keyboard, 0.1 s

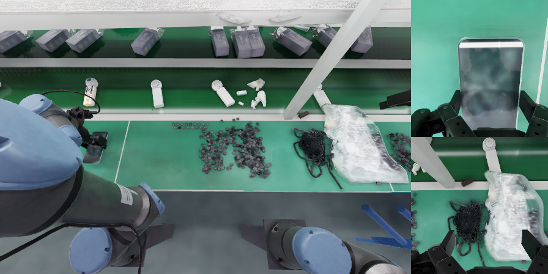R 562 428 305, 0 94 34, 100 0 -1, 88. L -502 709 298, 0 100 0, 100 0 -3, 78. Camera 761, -1 90 44, 100 1 0

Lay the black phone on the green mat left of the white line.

L> a4 f8 x40
